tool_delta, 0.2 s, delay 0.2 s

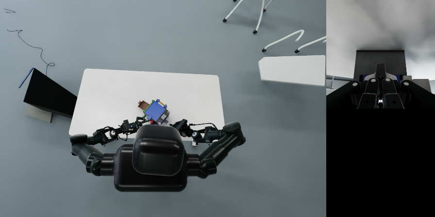R 74 1215 266, -56 71 44, -62 0 -79, 3. L -80 1166 277, 90 24 36, 37 -1 -93, 28. Camera 1283, 1 95 31, 100 -1 0

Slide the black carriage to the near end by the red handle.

R500500500 L500486494501500501501
